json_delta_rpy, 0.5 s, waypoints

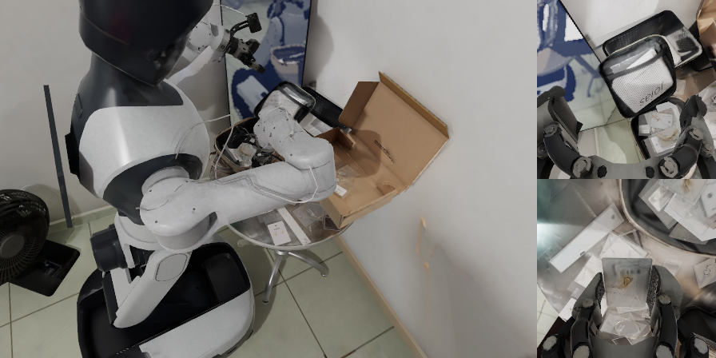R 309 69 104, -13 22 -97, 84 55 1, 54. L 456 348 320, 79 -21 -58, -26 -97 1, 120. Camera 13 -621 1032, 26 54 -80, 90 -44 0

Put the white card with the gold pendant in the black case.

{"right": {"position": {"x": 62.2, "y": 159.8, "z": -0.6}, "rotation": {"roll": 5.1, "pitch": 4.2, "yaw": -23.3}, "grip": 0.33}}
